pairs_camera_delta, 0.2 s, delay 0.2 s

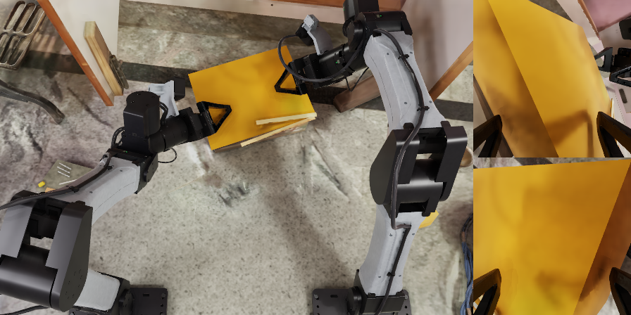R 124 -162 825, -64 18 75, 68 -31 66, 98. L -52 -93 832, 73 -39 57, 58 -10 -81, 93. Camera 872, -1 -36 -93

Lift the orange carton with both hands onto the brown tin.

R: position x=-30 y=+12 z=-16 rotation rx=-2.5 ry=-6.3 rz=-1.0 | L: position x=+23 y=-6 z=-22 rotation rx=+4.0 ry=+4.9 rz=+3.7 grip=-10
